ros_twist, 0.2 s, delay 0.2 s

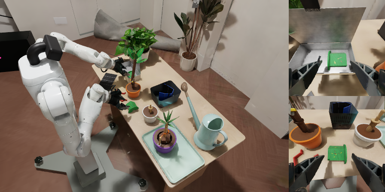R 358 -25 76, 72 -3 -70, -3 -100 0, 75. L 505 274 74, 72 -1 -69, -2 -100 -1, 76. Camera 83 -829 1082, 31 59 -74, 89 -46 0

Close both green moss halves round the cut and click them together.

right_twist: {linear: {x: 0.065, y: 0.001, z: -0.053}, angular: {x: 0.00, y: 0.00, z: 0.00}}
right_gripper: {position: 0.075}
left_twist: {linear: {x: 0.056, y: -0.003, z: -0.056}, angular: {x: 0.00, y: 0.00, z: 0.02}}
left_gripper: {position: 0.076}
